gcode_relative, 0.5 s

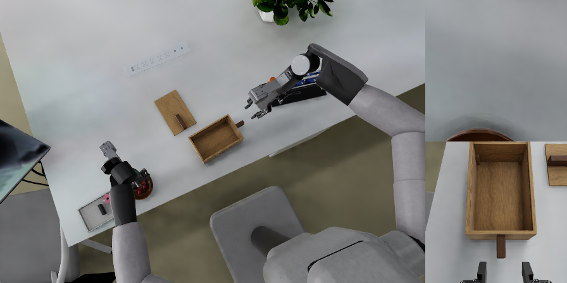R 520 -94 169, -6 60 -80, 99 10 0, 36. L 466 387 40, -6 -2 -100, 30 -95 0, 27. Camera 283 172 1120, 20 -9 -98, -41 -91 0

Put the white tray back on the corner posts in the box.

T1 G91 G1 X0.0 Y0.0 Z0.0 A0.0 B0.0 C0.0 S37.5
T2 G91 G1 X-10.8 Y19.8 Z32.5 A4.4 B-14.1 C-9.3 S26.2
